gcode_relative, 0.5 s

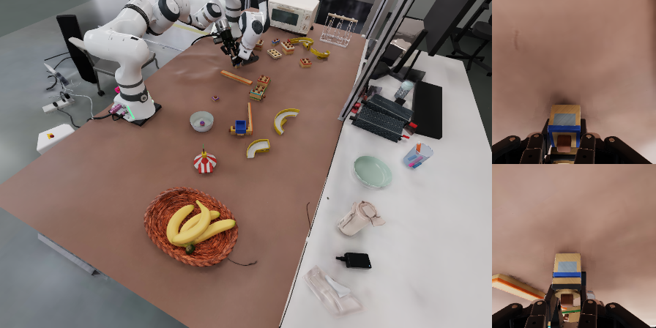R 199 159 51, 62 -36 -70, 49 87 -2, 31. L 221 147 19, -45 23 -86, -46 -89 0, 32. Camera 851 -1151 851, -20 55 -81, 90 43 7

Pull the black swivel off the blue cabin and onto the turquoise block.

T1 G91 G1 X-0.5 Y0.6 Z19.9 A-0.1 B-0.1 C0.0 S0.3
T2 G91 G1 X0.0 Y0.0 Z0.0 A0.0 B0.0 C0.0 S0.0
